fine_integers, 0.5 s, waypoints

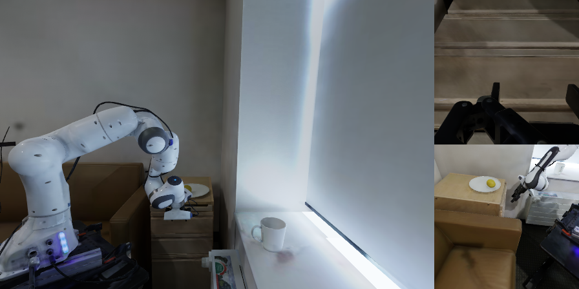R 614 51 120, 38 33 -86, -64 76 1, 77. Camera -200 -848 732, 79 60 -13, 61 -79 2
61383,5093,11998,-9009,24792,2563,7689

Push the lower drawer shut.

56444,2386,19288,-9430,25045,2421,7613
